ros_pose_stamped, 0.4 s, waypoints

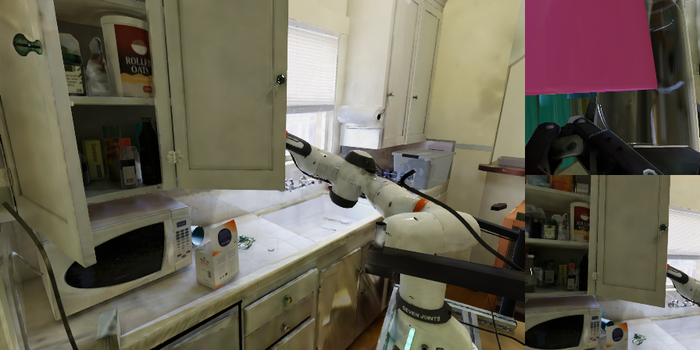R 837 75 466, 57 73 -37, -77 63 5, 80. Camera 1 806 632, 53 -81 -24, -84 -55 0
pose: {position: {x: 0.8366, y: 0.0751, z: 0.4659}, orientation: {x: -0.341, y: 0.754, z: 0.260, w: 0.497}}
gripper: {position: 0.0799}

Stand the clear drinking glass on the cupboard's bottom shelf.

pose: {position: {x: 0.8519, y: 0.0751, z: 0.4636}, orientation: {x: -0.341, y: 0.755, z: 0.236, w: 0.508}}
gripper: {position: 0.0397}
